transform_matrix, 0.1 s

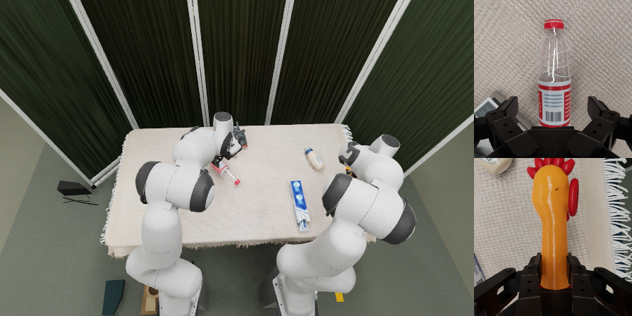R 409 -566 168, 0 1 -100, -18 -98 -1, 27. L 560 58 125, -3 0 -100, -69 72 2, 85. Camera -148 38 1245, 54 -4 -84, -3 -100 3
right matrix: 0.984 -0.179 0.002 0.409 -0.179 -0.984 0.011 -0.566 0.000 -0.012 -1.000 0.168; gripper: 0.027
left matrix: -0.722 -0.691 -0.031 0.560 -0.691 0.723 0.003 0.058 0.020 0.023 -1.000 0.125; gripper: 0.085

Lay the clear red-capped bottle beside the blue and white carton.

right matrix: 0.984 -0.179 0.002 0.409 -0.179 -0.984 0.011 -0.565 0.000 -0.012 -1.000 0.168; gripper: 0.000
left matrix: -0.716 -0.698 -0.003 0.565 -0.698 0.716 0.004 0.069 -0.001 0.005 -1.000 0.125
